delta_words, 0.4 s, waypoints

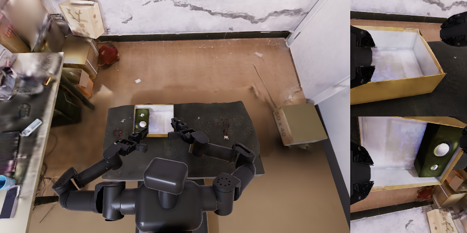R -9 1237 421, -47 62 63, 4 -70 72, 0. L -204 1246 352, 41 65 64, -4 71 -70, 0. Camera 1437, 1 94 35, 100 -1 0

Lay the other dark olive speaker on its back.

R right 150 up 40 near 49 tipaway 11 cw 5 tipright 2 L right 92 down 12 near 41 tipaway 10 cw 6 tipright 4
